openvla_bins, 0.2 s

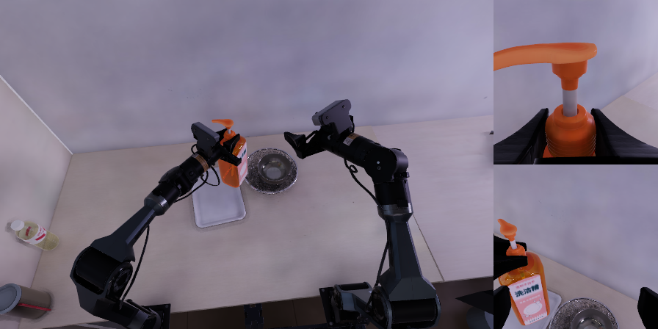R 141 -95 681, -55 -41 72, 80 -50 32, 100. L -45 -87 821, 60 -61 52, 80 48 -36, 35. Camera 999, -3 -56 -83

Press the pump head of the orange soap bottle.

128 128 128 128 127 128 255 109 134 136 128 121 119 0
